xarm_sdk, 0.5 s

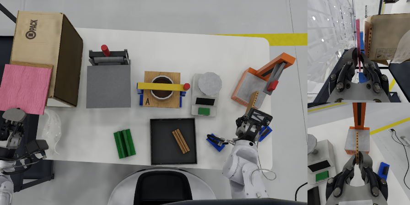R 397 -328 120, 82 -38 -43, -43 -90 -2, 7. L 405 459 270, 96 -27 0, 0 0 -100, 6. Camera 300 40 983, 17 0 -99, -3 -100 0
right.set_servo_cartesian([396.7, -328.4, 120.0, -177.5, -64.4, -27.6])
right.set_gripper_position(51)
left.set_servo_cartesian([405.5, 458.7, 270.1, -90.0, 0.1, -105.7])
left.set_gripper_position(46)

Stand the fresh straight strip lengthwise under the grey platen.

right.set_servo_cartesian([409.6, -324.7, 121.4, -179.8, -65.0, -31.0])
right.set_gripper_position(0)
left.set_servo_cartesian([405.5, 458.4, 270.1, -90.0, 0.1, -105.7])
left.set_gripper_position(15)
